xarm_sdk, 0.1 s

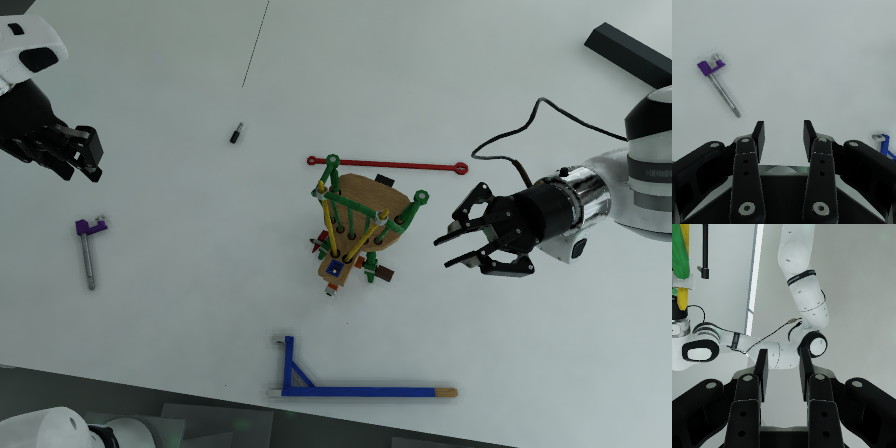R 340 -116 324, -52 85 3, -85 -51 -16, 28. L 392 417 312, 0 0 -100, 5 -100 0, 40. Camera 140 8 756, 45 5 -89, 14 -99 1
right.set_servo_cartesian([340.0, -116.0, 323.8, -80.5, 80.9, 40.6])
right.set_gripper_position(269)
left.set_servo_cartesian([391.5, 417.0, 312.1, 179.8, 0.2, 2.7])
left.set_gripper_position(388)

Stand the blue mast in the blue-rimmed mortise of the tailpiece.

right.set_servo_cartesian([314.3, -115.7, 328.3, -119.0, 73.2, 16.0])
right.set_gripper_position(300)
left.set_servo_cartesian([391.3, 417.2, 312.1, 179.9, 0.2, 2.7])
left.set_gripper_position(386)
